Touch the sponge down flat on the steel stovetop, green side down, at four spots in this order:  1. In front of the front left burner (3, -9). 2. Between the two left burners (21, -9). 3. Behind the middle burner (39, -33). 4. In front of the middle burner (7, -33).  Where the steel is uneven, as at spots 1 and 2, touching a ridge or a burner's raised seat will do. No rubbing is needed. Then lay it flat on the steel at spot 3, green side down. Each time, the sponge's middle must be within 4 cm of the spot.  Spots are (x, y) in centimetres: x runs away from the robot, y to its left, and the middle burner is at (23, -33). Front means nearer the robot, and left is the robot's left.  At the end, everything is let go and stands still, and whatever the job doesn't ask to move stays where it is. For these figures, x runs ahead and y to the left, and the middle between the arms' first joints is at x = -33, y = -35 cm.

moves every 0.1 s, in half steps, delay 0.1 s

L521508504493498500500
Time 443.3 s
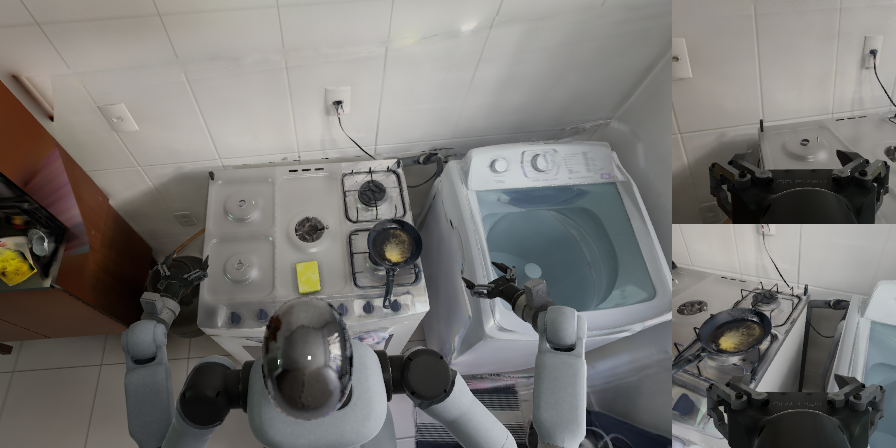C561 R597779368466558574590498544102e605743225 L393783382512534593599505485102e395786228

L542518509488496499500
L564516511486498500500e463488516
L567518511483496501500e418450515
L571520509483498501500
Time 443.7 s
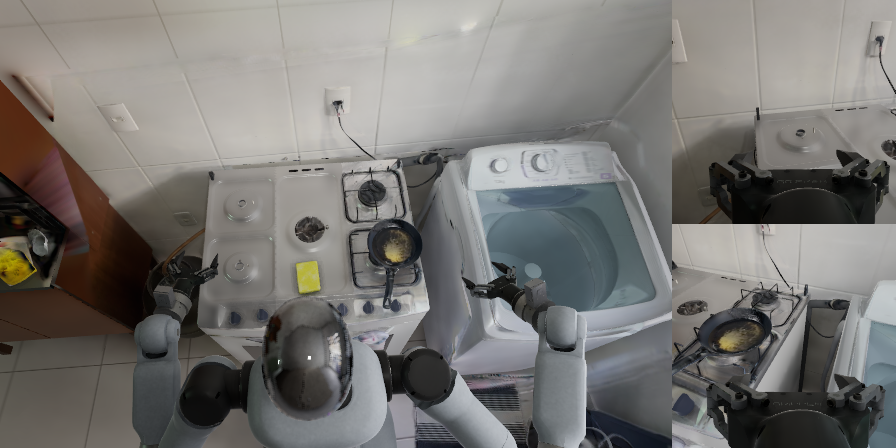C561 R597779368466558574590498544102e605743225 L404786385508544590599503489102e386781233

L573526505483498501500
L570526503482498502500e405442564
L573524503482498502500e410452585
L570520503483498501500
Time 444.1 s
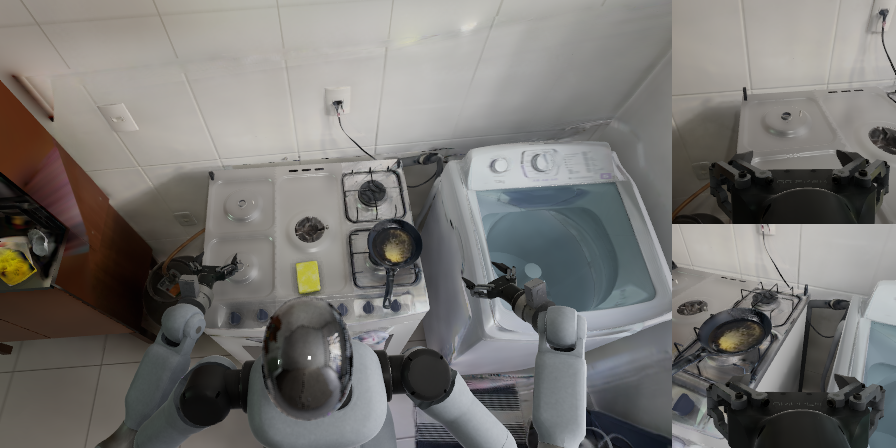C561 R597779368466558574590498544102e605743225 L417792385505556583600502493102e370773245

L571520501484498499500
L542510502492500502500e468490570
L517502499e481482526
L500500500
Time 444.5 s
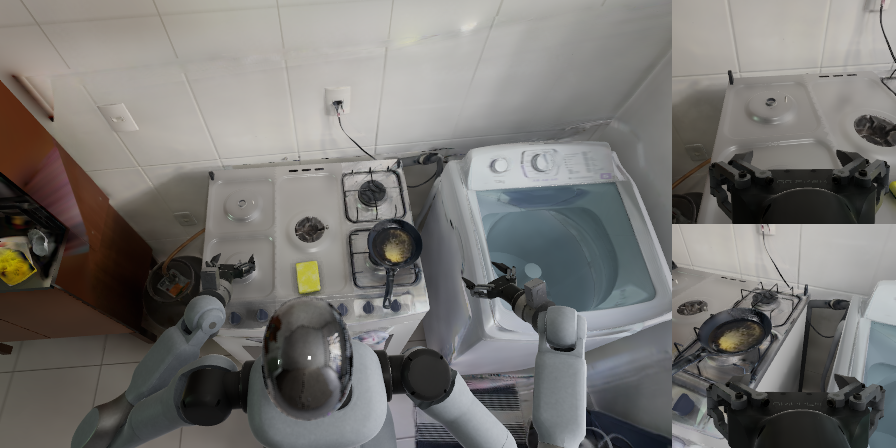C561 R597779368466558574590498544102e605743225 L424794386504560580600502493102e363772258

hold
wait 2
L523508508494498498500
L543518519488496499500
L557522523484496502500e499528636
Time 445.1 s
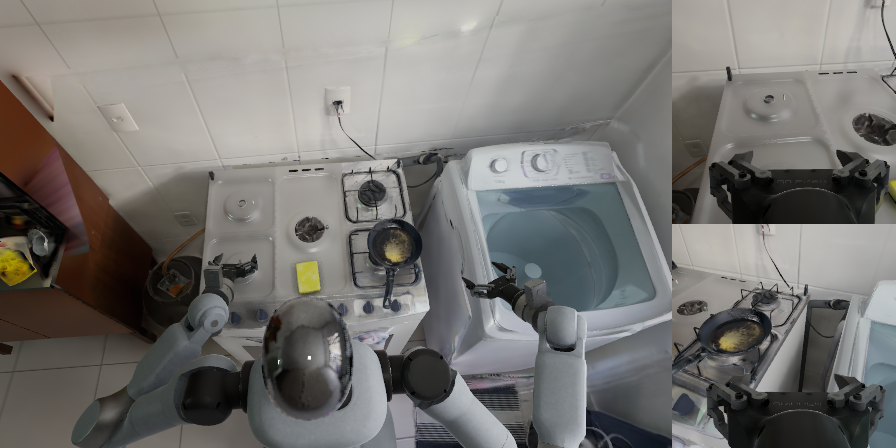C561 R597779368466558574590498544102e605743225 L428795387503564577600501495102e363774267

L565526521483494501500e521540639
L566524517484496502500
L572524511484496499500
L569524505484496499500e483424652
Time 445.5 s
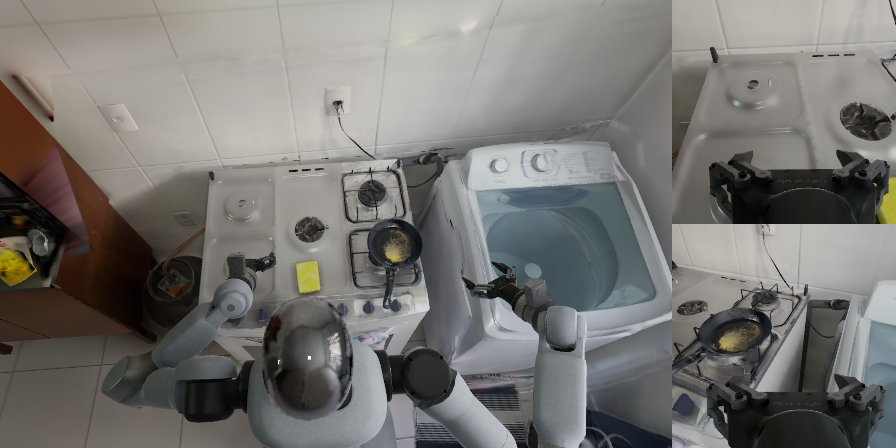C561 R597779368466558574590498544102e605743225 L441801389500573568600501499102e366776295

L568524502483496501500
L551528495482492505500e471290682
L554530490479492506500e515312669
L553530485481490507500e545336650
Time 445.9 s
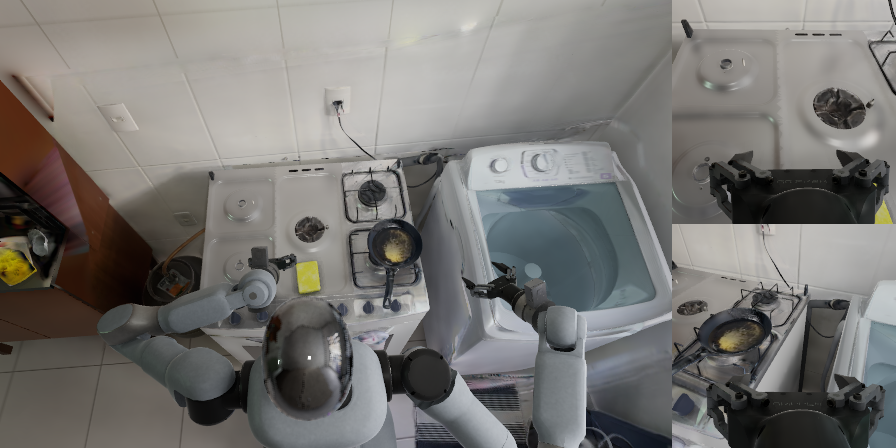C561 R597779368466558574590498544102e605743225 L458806386499582557600499503102e369752327

L555524486484492506500e565376622
L553522482485496504500
L550518483486496503500
L532510488490496501500e547452545
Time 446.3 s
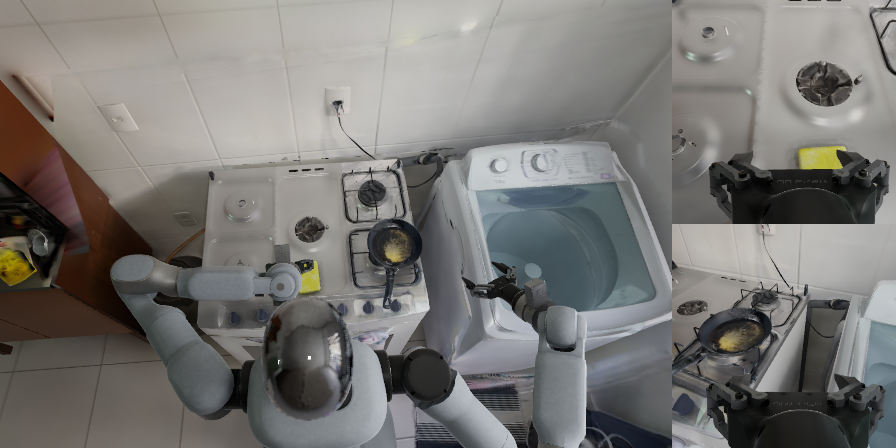C561 R597779368466558574590498544102e605743225 L468810381496588547600502506102e378735344

L524506492493496500500e538458533
L525508488492496502500
L529508488494498501500
L522506493496498499500e532470521
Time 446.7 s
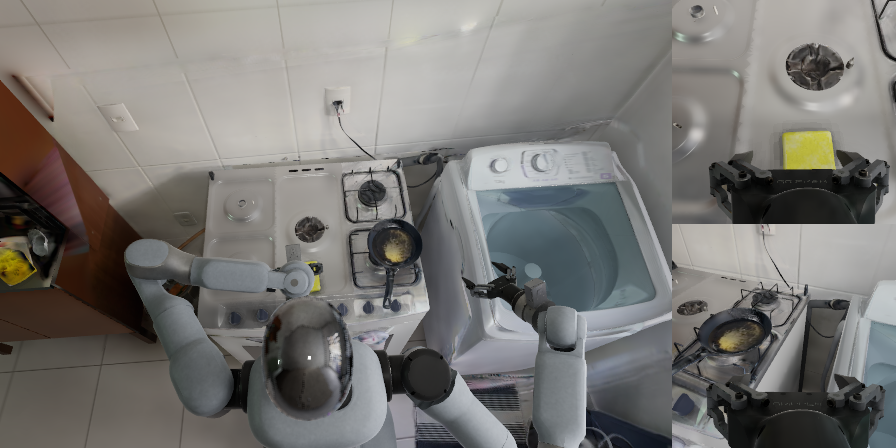C561 R597779368466558574590498544102e605743225 L474812378494591541600502509102e386728351

L516506494e525456517
L512500501499500502500
L511502495
L511502495e524464511
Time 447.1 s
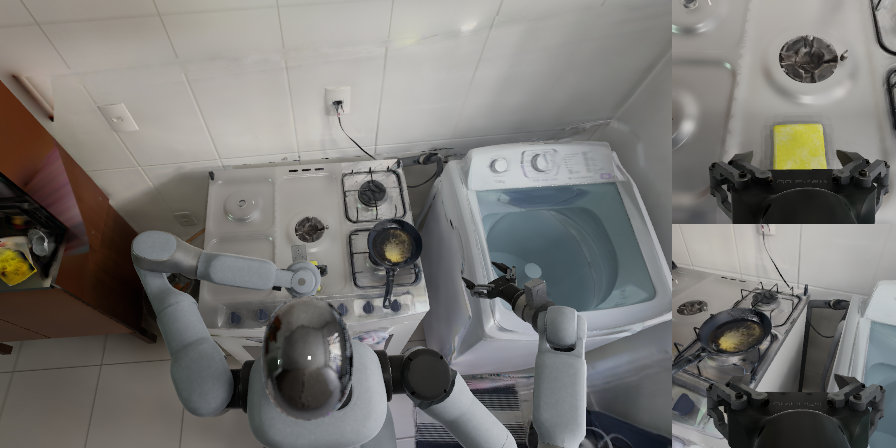C561 R597779368466558574590498544102e605743225 L476813377494591540600503509102e391723354

L512504493e527454513
L511502498
L508502498
L504500501
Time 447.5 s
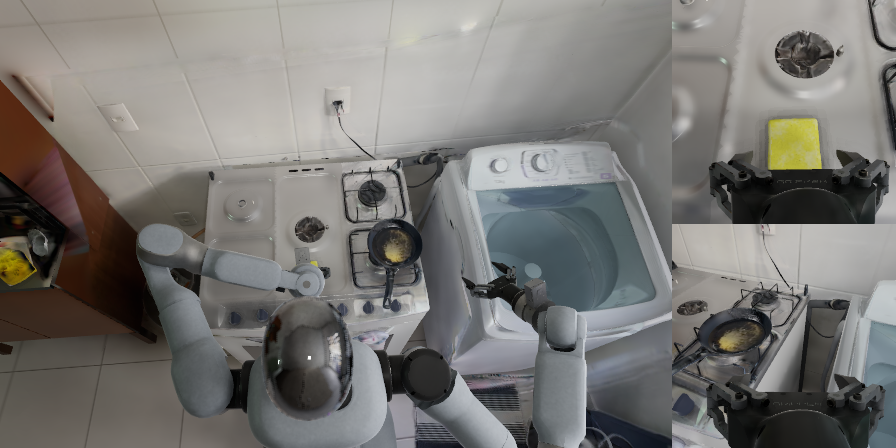C561 R597779368466558574590498544102e605743225 L478814375494591540600503509102e394718356

Le508482503
Le506482502
L502498504
hold
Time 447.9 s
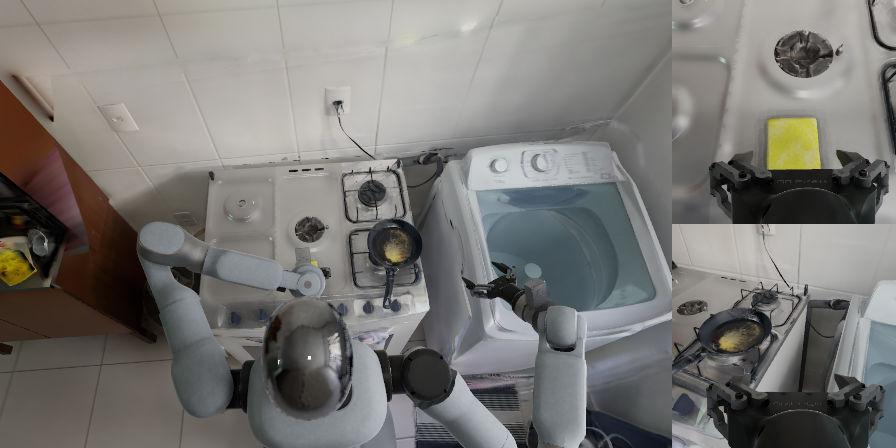C561 R597779368466558574590498544102e605743225 L478814375494591540600503509102e395718356

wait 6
L498512499498496499500
L498522499
L499526497
L500520500500498500500e517492507
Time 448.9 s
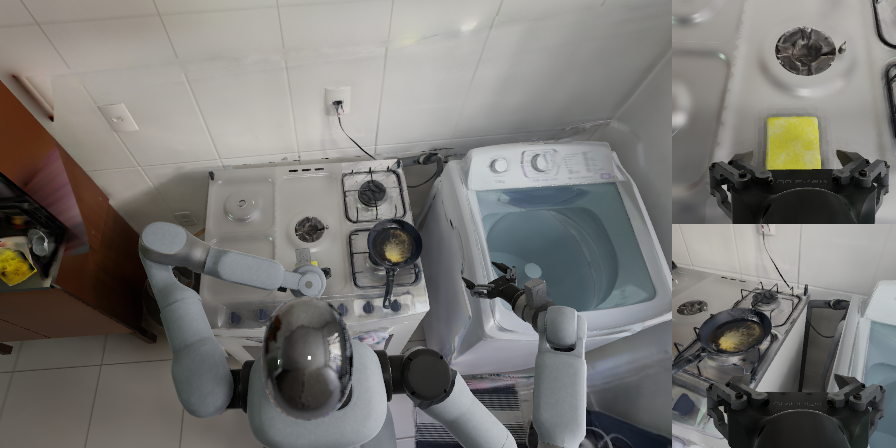C561 R597779368466558574590498544102e605743225 L478817375493592539599502511102e396718357

L500516500e517484507
L499512502
L498514499
L500516500
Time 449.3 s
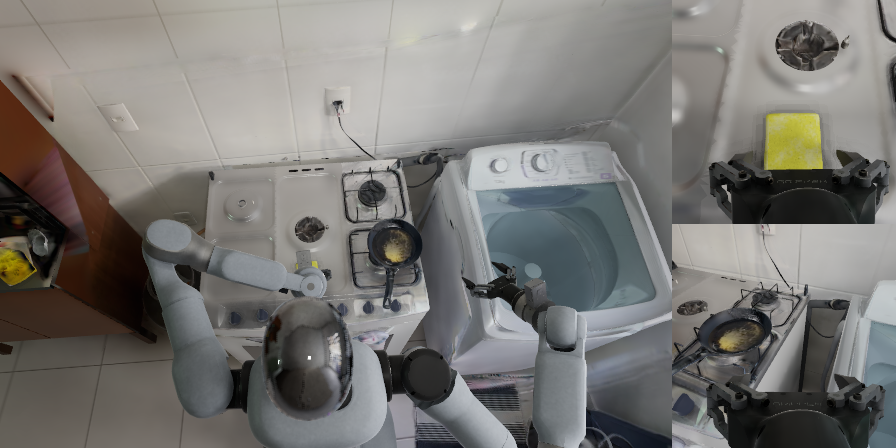C561 R597779368466558574590498544102e605743225 L478820375493592539599502512102e398717357

L500514500
L500508500500500500460
L500502500500500500460
L500500500500500500460
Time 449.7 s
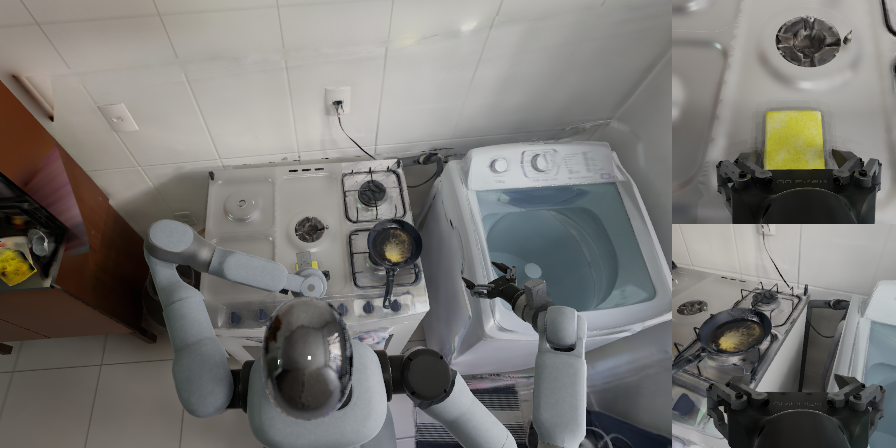C561 R597779368466558574590498544102e605743225 L478821375493592539599503512073e398718358

L500500500500500500477
L500502500500500500487
L500502500500500500487
L500500500500500500487
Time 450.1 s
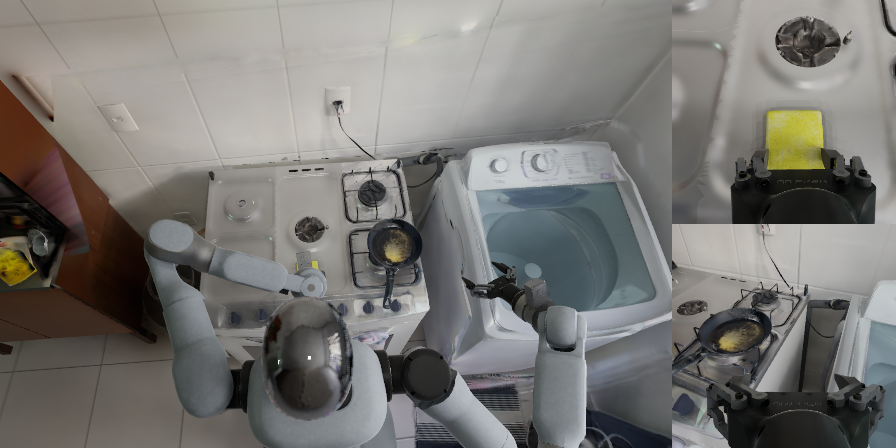C561 R597779368466558574590498544102e605743225 L478821375493592539599503512064e397717357

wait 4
L496478499
L492454497
L476442496
L462446492500504500490
L448458487
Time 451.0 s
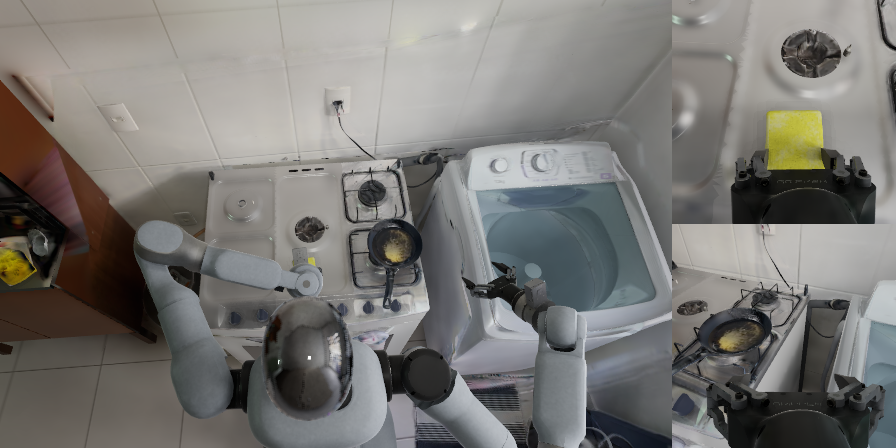C561 R597779368466558574590498544102e605743225 L473812375493592539599503511064e391713353

L442468486
L436480484500504500490
L434488483
L434494483
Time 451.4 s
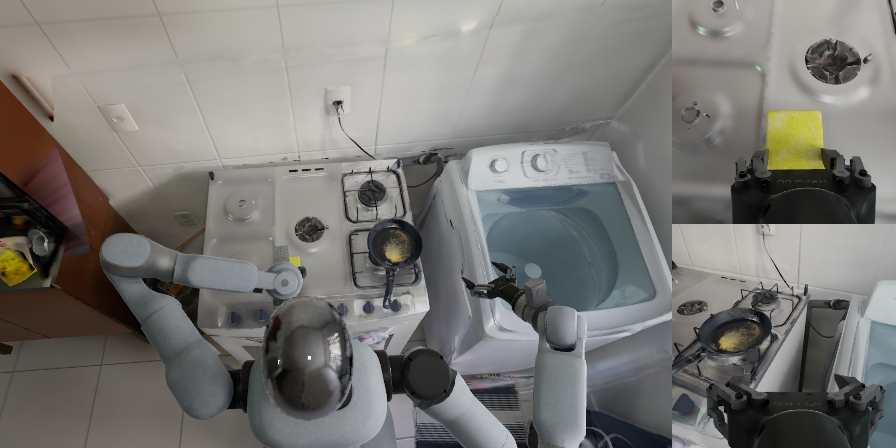C561 R597779368466558574590498544102e605743225 L460807373494592539599503510064e377710341

L434498483500504500490
L433498485
L434498483
L434498483500504500490
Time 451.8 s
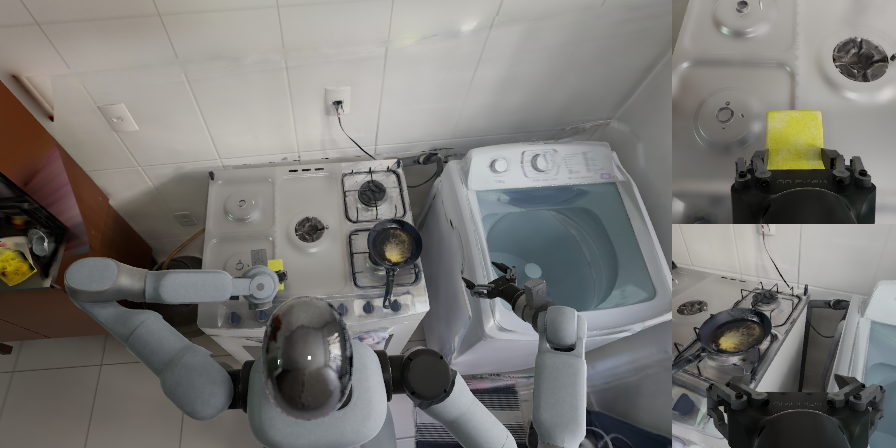C561 R597779368466558574590498544102e605743225 L446807370494592540600503508064e363712325

L434500483
L433504485
L435508486501502498490
L438516485
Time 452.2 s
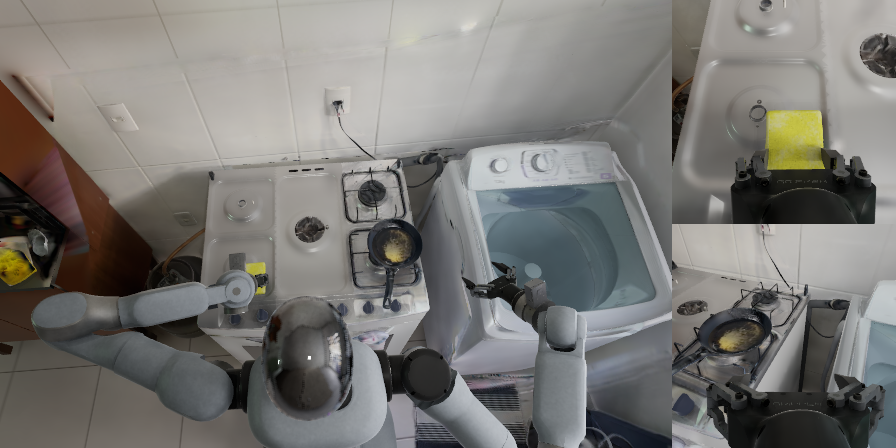C561 R597779368466558574590498544102e605743225 L430808368495591540600503506064e352718303

L447520486498502499490
L468514491
L476518496
L481522497
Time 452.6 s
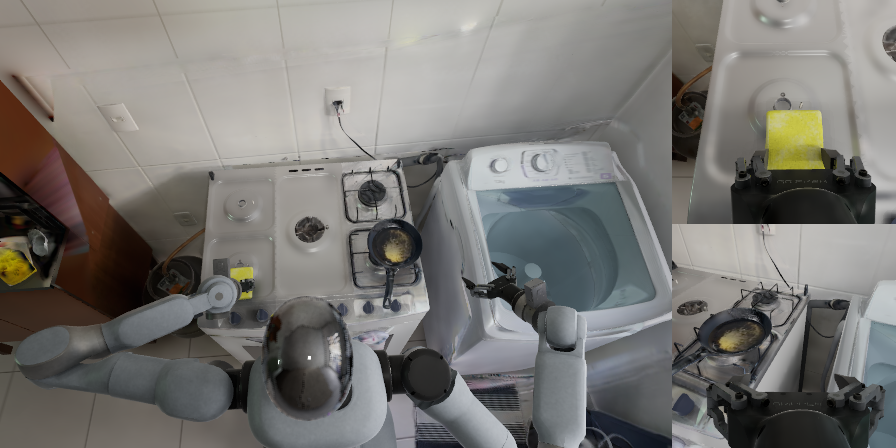C561 R597779368466558574590498544102e605743225 L424811366496591540600503504064e349722291

L478526493
L483520496
L488516497
L494514498
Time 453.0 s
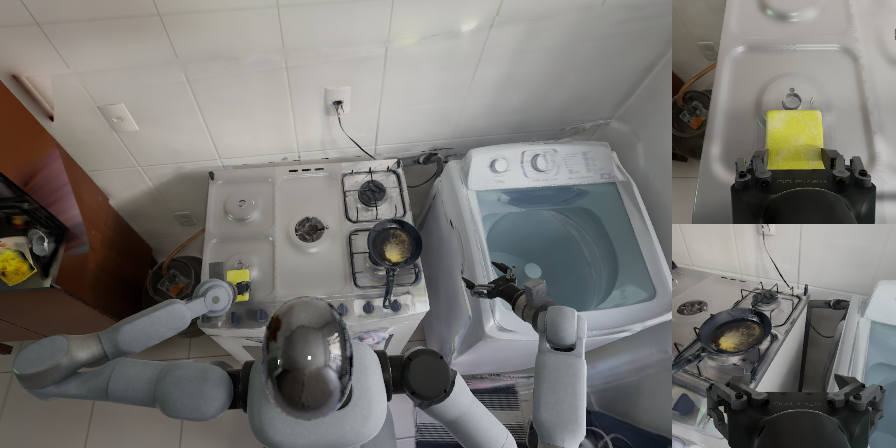C561 R597779368466558574590498544102e605743225 L421816365496592540600503504064e348724287

L497514498
L498514499
L498514499
L497514501
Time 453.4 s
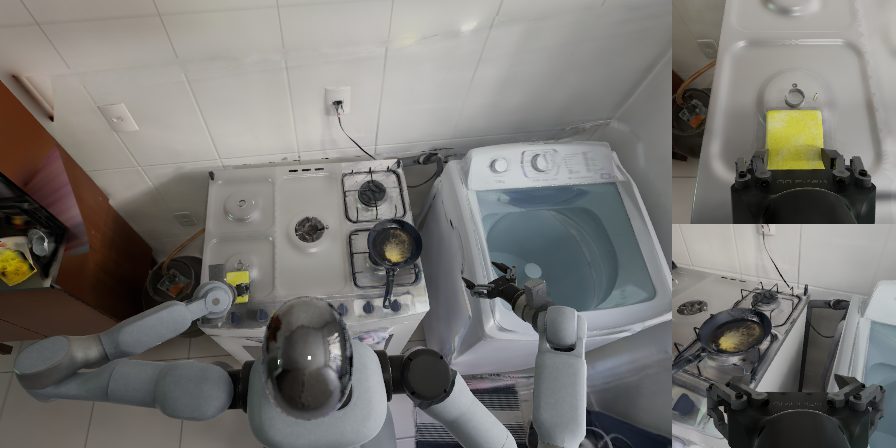C561 R597779368466558574590498544102e605743225 L420818365496592540600503505064e348725287

L498510499
L498506499
hold
hold
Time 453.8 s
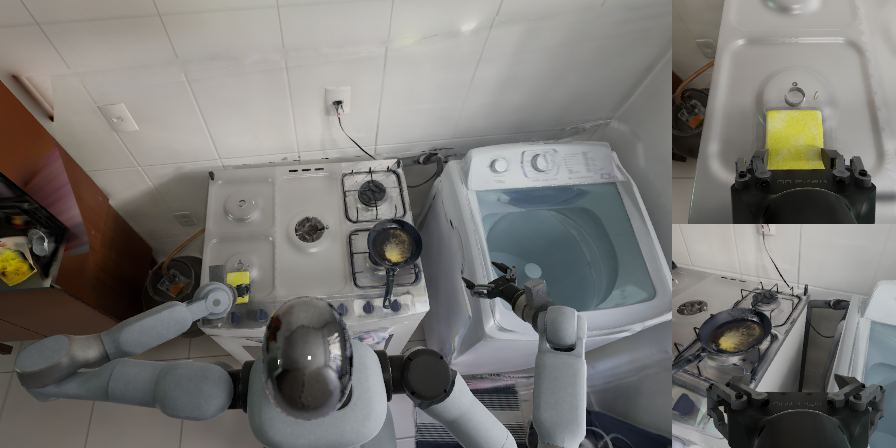C561 R597779368466558574590498544102e605743225 L420819365496592540600502504064e348724287

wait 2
L498478506
L497454512
L497444537
L496450553
L494462568
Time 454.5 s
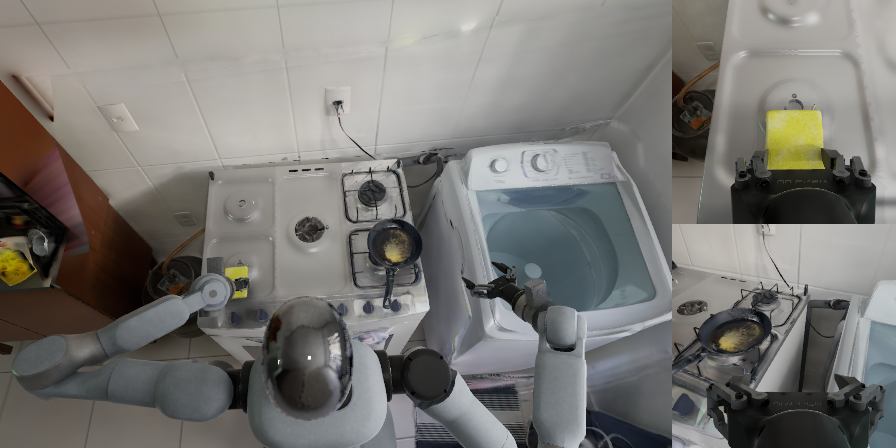C561 R597779368466558574590498544102e605743225 L420811370496592539600502504064e349723290

L492472574
L492482577
L491488575e510492547
L491494575e512496547
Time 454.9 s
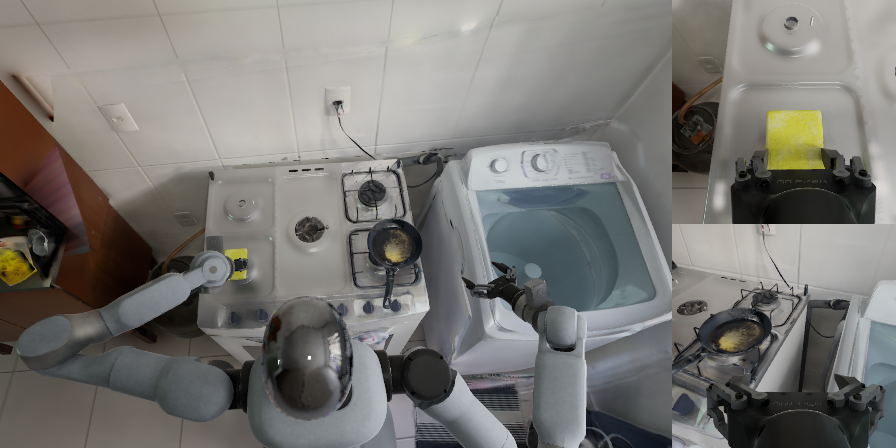C561 R597779368466558574590498544102e605743225 L419807385496592540600503504064e351719299

L494498575
L494502575
L492506574
L491516571
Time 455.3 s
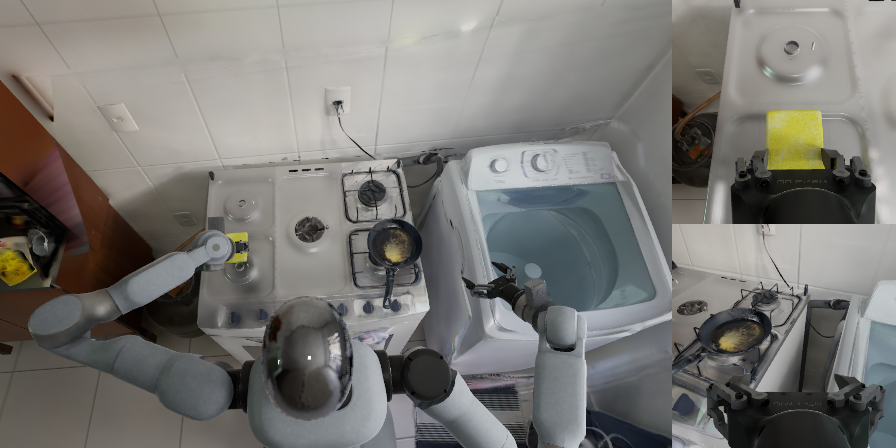C561 R597779368466558574590498544102e605743225 L418808399496592539600502504064e354717309

L491520564
L492514541
L494520527
L497526522
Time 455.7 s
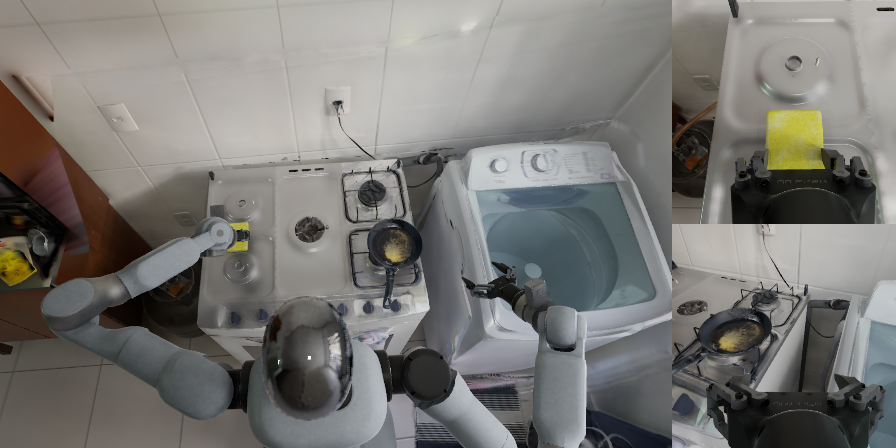C561 R597779368466558574590498544102e605743225 L417812409496592540600503505064e357717317

L497526519
L498520518
L498512513
L498512506
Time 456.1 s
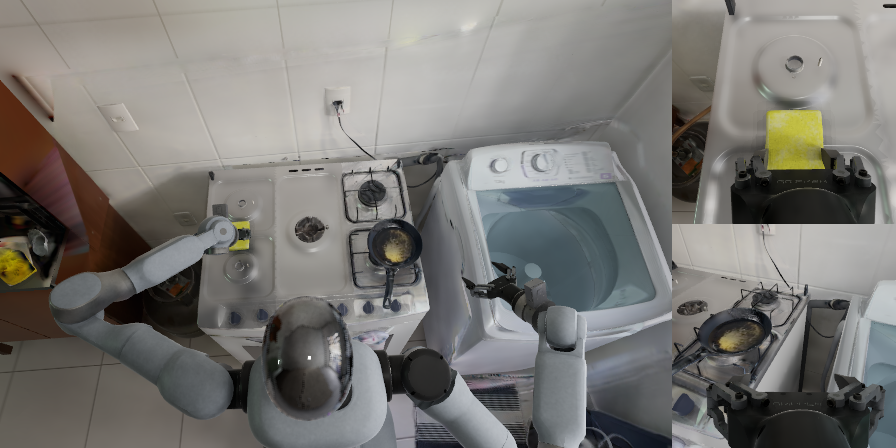C561 R597779368466558574590498544102e605743225 L417817412496592539600503505064e358718320

L499512504
L502514501
L502512504
L502512504
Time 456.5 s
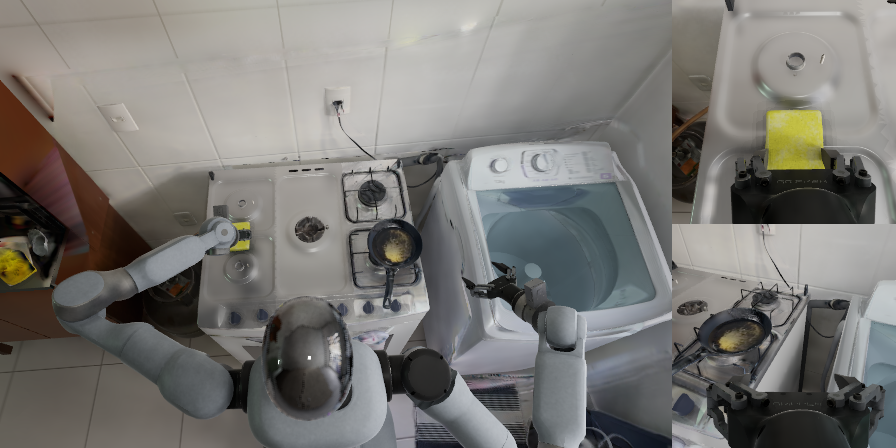C561 R597779368466558574590498544102e605743225 L417820412496592539600503505064e359719321

L501508503
L500506500
hold
hold
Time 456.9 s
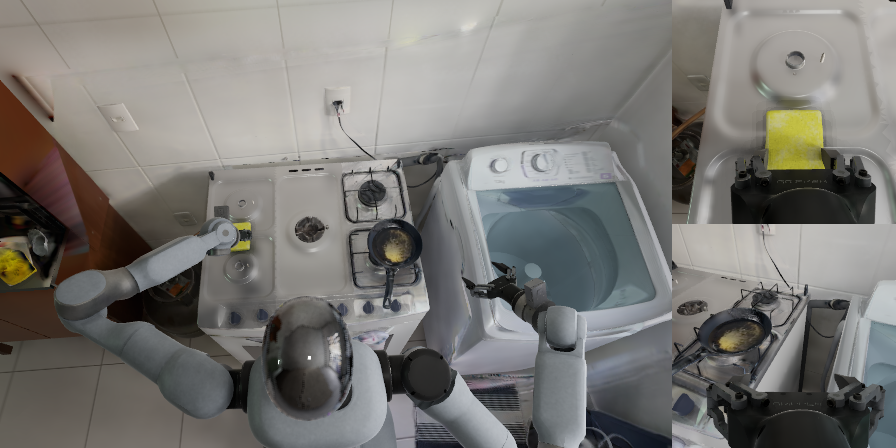C561 R597779368466558574590498544102e605743225 L417820413496592539600503505064e359718321

hold
L503478502
L508454506
L524440521
L539442531
L548456539
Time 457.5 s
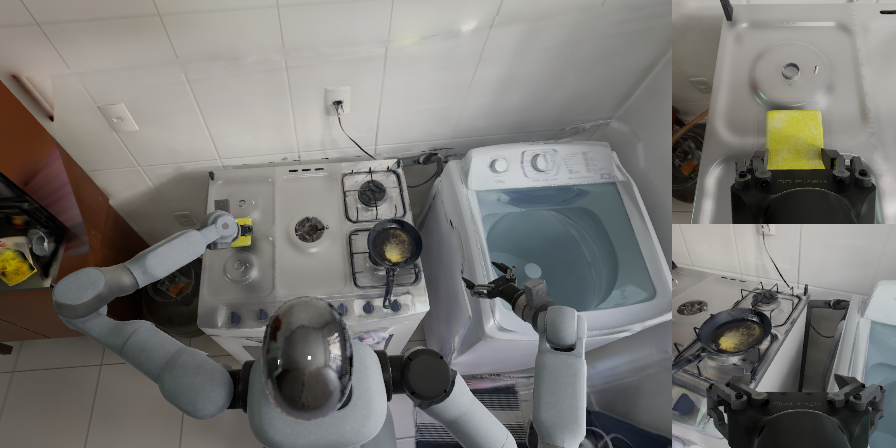C561 R597779368466558574590498544102e605743225 L421812416496592539600503505064e361716324

L548466544
L553478547
L552484549
L553490547
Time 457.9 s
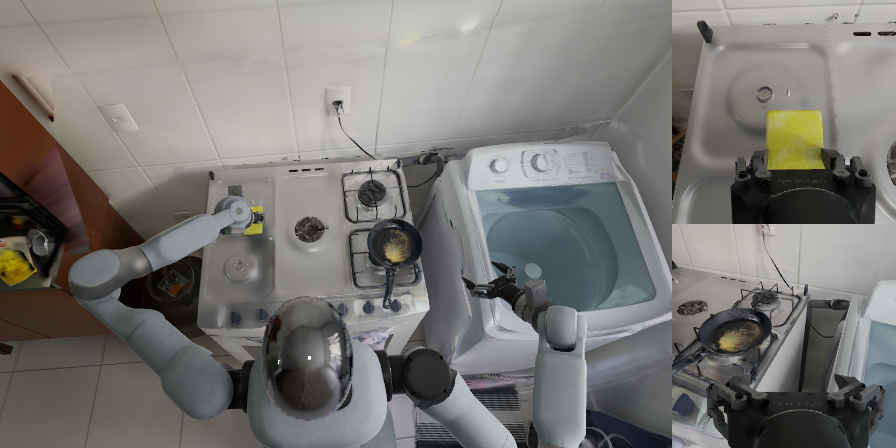C561 R597779368466558574590498544102e605743225 L432808424496592539600503504064e369713334

L550494548
L552496549
L552496549
L553494547e545520541
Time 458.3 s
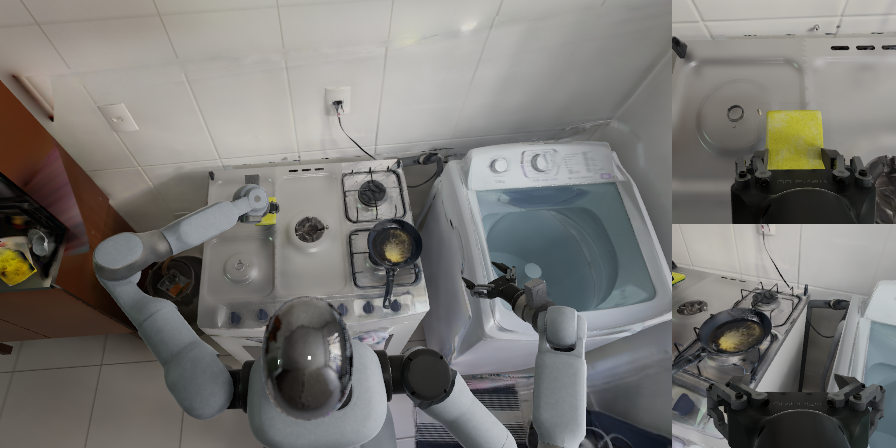C561 R597779368466558574590498544102e605743225 L443808433496592539600503504064e379714344

L550494548e546526540
L553496547
L552496549
L553496547
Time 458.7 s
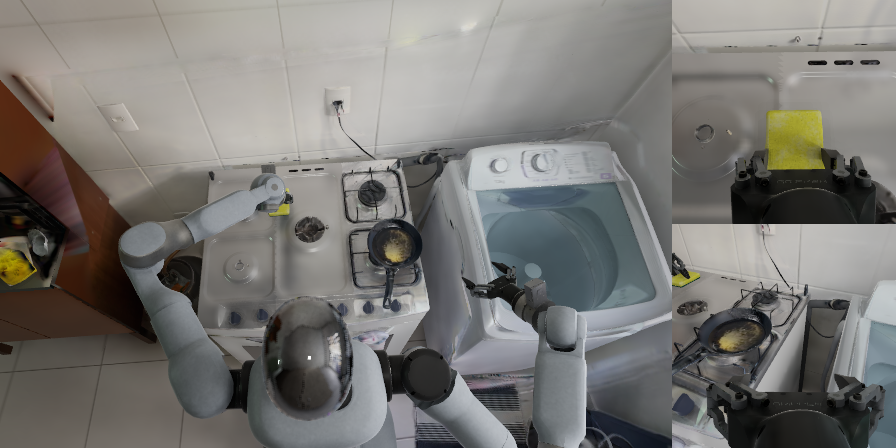C561 R597779368466558574590498544102e605743225 L456808444496592540600503504064e391717354

L551498546
L551502546e557530530
L551508546e556536528
L547522545
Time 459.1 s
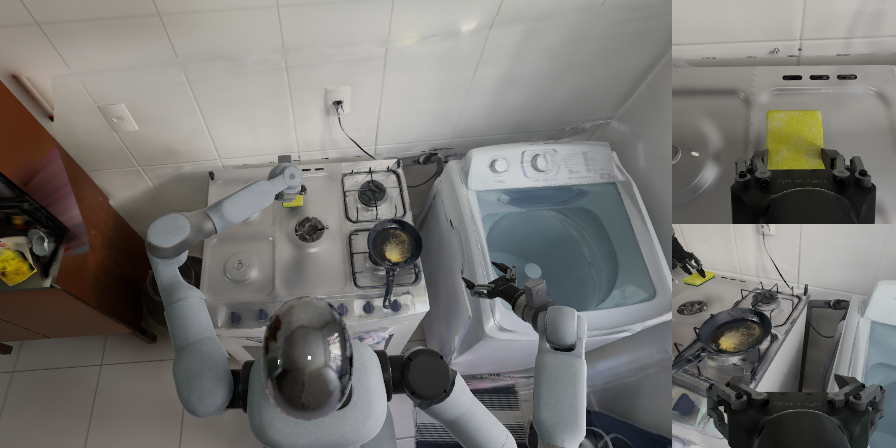C561 R597779368466558574590498544102e605743225 L465809451496592539600503504064e402720359

L540524541
L521516526
L511518517
L508524513
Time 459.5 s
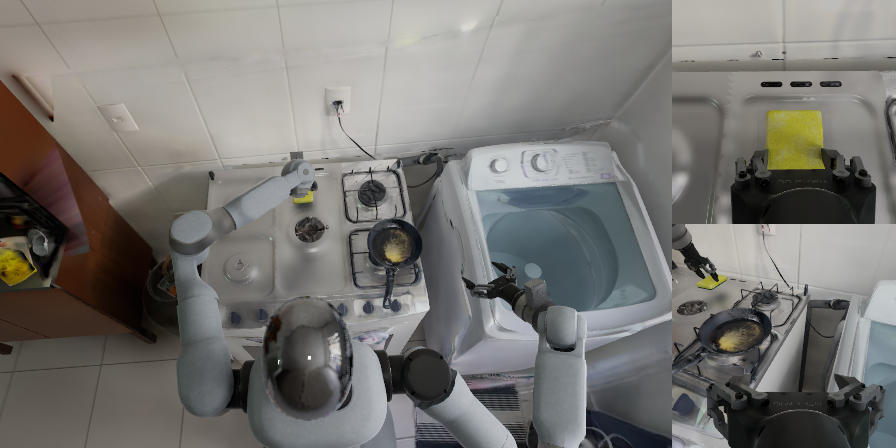C561 R597779368466558574590498544102e605743225 L471813457496592540600503505064e411725363

L513528509
L509520508e512522503
L504512508e506518502
L504512505
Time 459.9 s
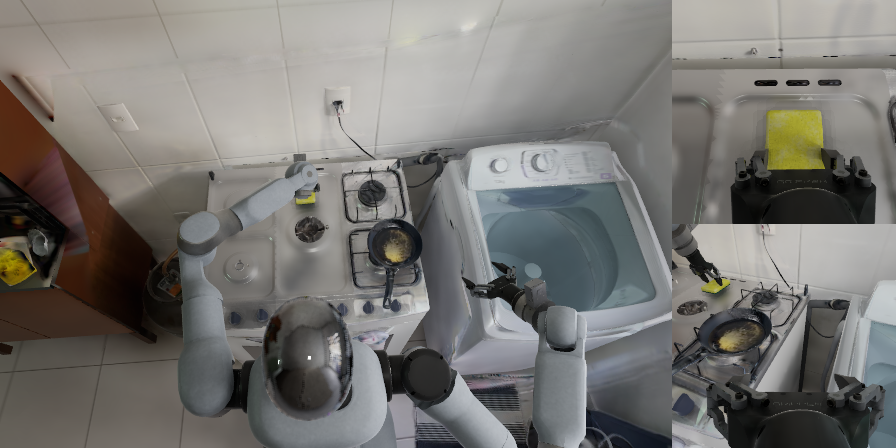C561 R597779368466558574590498544102e605743225 L473819459495592540600503505064e414729364

L505510503
L503510502
L502512501
L502512501
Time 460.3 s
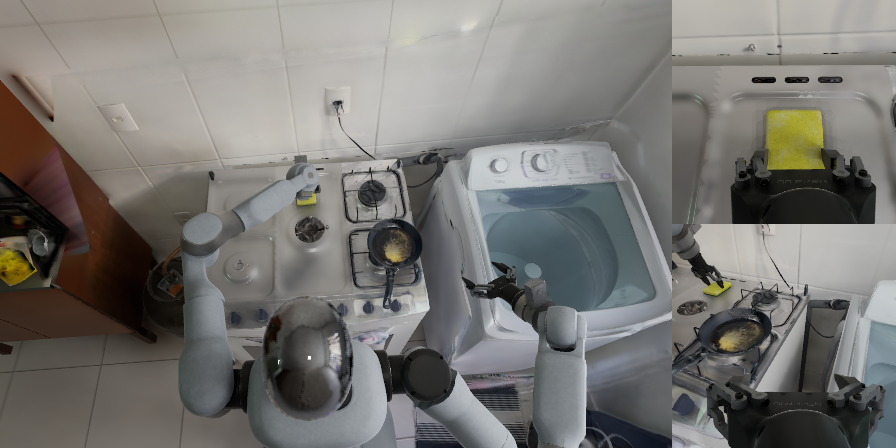C561 R597779368466558574590498544102e605743225 L474821459496592540600503505064e415730364

L502508501
L501504498
hold
hold
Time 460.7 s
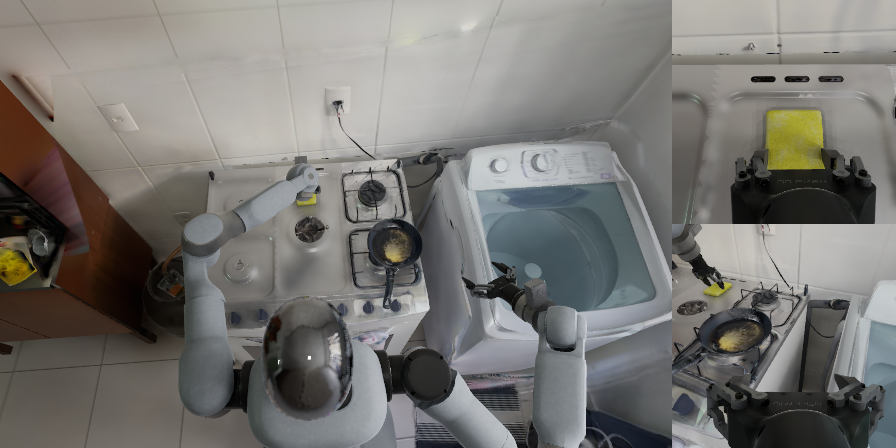C561 R597779368466558574590498544102e605743225 L474822459495592540600503505064e414729364

hold
L502478494
L501456491
L505440477500504500490
L506436466
L509452446
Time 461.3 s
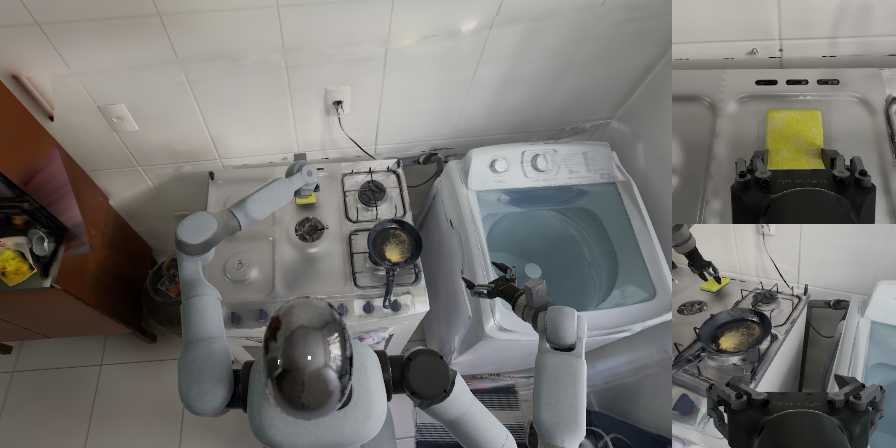C561 R597779368466558574590498544102e605743225 L473812454495592539600503504064e409727362

L512462438501504498490e452496485
L513476430e452506482
L514482428
L515490423500506500490
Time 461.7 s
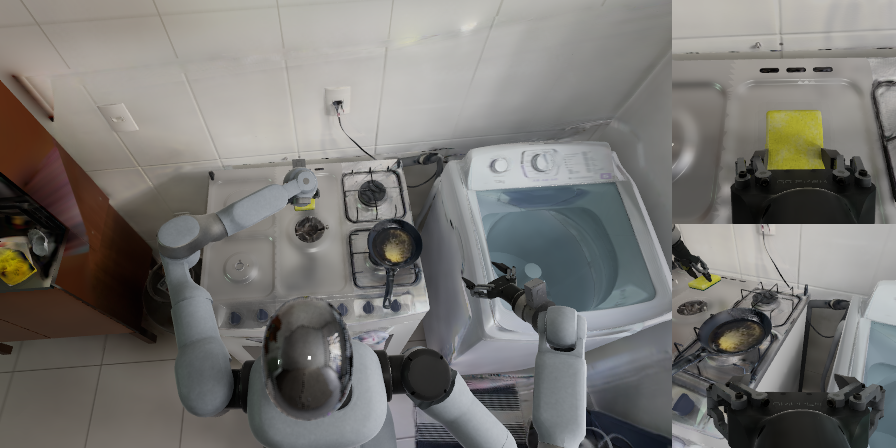C561 R597779368466558574590498544102e605743225 L474808440496592540600503503064e401725359

L513492427500506500490
L511494428
L511494426501504498490e469510485
L511494426e469510485
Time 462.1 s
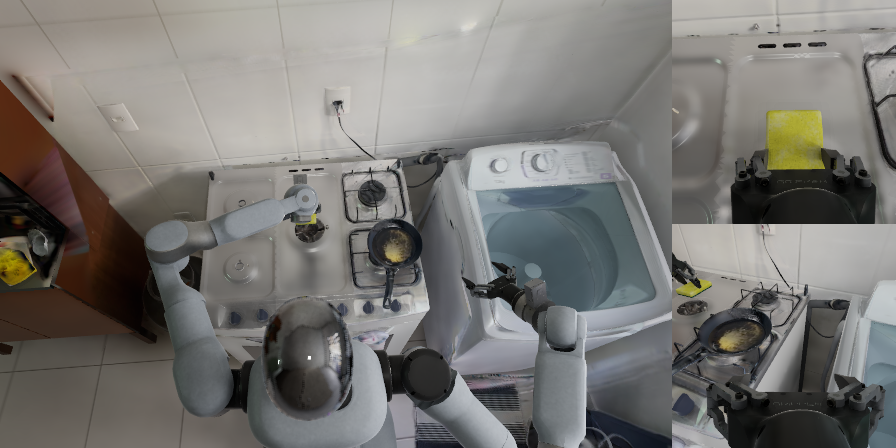C561 R597779368466558574590498544102e605743225 L475807428497592540600503501064e396725357

L511496426500506500490
L511496426
L508496426
L508496426500504500490
